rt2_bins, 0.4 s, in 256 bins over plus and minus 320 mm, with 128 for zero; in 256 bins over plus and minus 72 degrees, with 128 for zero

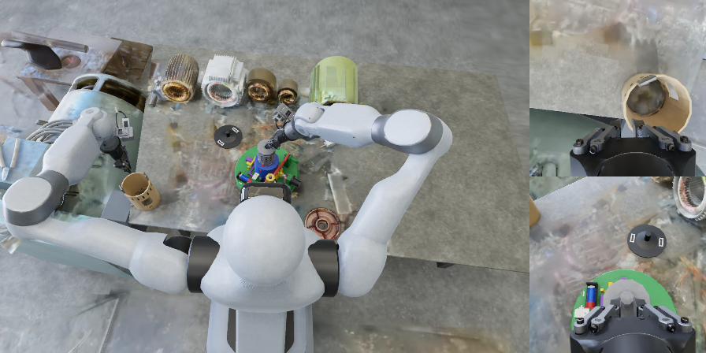R 513 -4 248, 25 44 -87, 87 -49 0, 18. L 424 530 182, 0 0 -100, -97 -24 0, 16. Camera -170 2 1291, 46 0 -89, 2 -100 1

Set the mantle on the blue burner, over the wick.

0 128 127 127 128 128 128 255 128 128 128 128 128 128 209
